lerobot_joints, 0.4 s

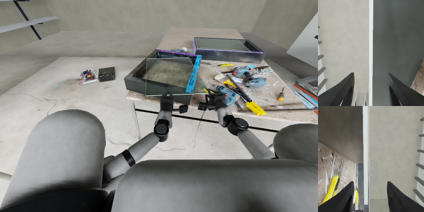R joints 15 41 0 -119 -58 -2 2, 578 -231 109, 97 25 1, -1 1 100, 40. L joints 0 24 -47 -113 -80 38 -2, 558 1 104, 98 -20 -1, -1 -1 -100, 40. Torso joints 615. Base. Camera 63 61 525, 70 -1 -71, -1 -100 0
{"right_j1.pos": 15.1, "right_j2.pos": 41.3, "right_j3.pos": -0.5, "right_j4.pos": -119.2, "right_j5.pos": -58.2, "right_j6.pos": -2.2, "right_j7.pos": 2.2, "right_grip.pos": 44, "left_j1.pos": 0.2, "left_j2.pos": 24.1, "left_j3.pos": -47.0, "left_j4.pos": -113.2, "left_j5.pos": -80.1, "left_j6.pos": 37.8, "left_j7.pos": -1.6, "left_grip.pos": 45, "t1.pos": 614.7, "forward.pos": 0.0, "left.pos": 0.0, "turn_left.pos": 0.0}

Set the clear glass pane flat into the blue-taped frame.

{"right_j1.pos": 13.8, "right_j2.pos": 37.9, "right_j3.pos": -0.5, "right_j4.pos": -117.1, "right_j5.pos": -60.3, "right_j6.pos": -4.0, "right_j7.pos": 1.1, "right_grip.pos": 44, "left_j1.pos": -0.9, "left_j2.pos": 22.2, "left_j3.pos": -46.0, "left_j4.pos": -110.6, "left_j5.pos": -79.5, "left_j6.pos": 36.6, "left_j7.pos": -1.2, "left_grip.pos": 45, "t1.pos": 614.7, "forward.pos": -0.1, "left.pos": 0.0, "turn_left.pos": 0.0}
